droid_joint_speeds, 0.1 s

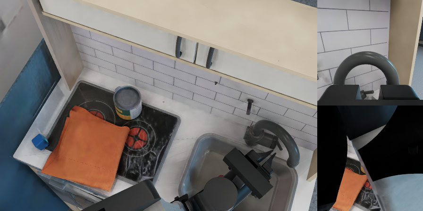R joints -39 128 54 74 -11 2, 451 -318 57, 89 -46 1, -46 -89 -3, 5. Camera 116 -203 845, 40 17 -90, 38 -92 0

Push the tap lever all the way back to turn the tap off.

[-0.02, 0.08, 0.06, 0.00, 0.01, 0.02, 0.87]
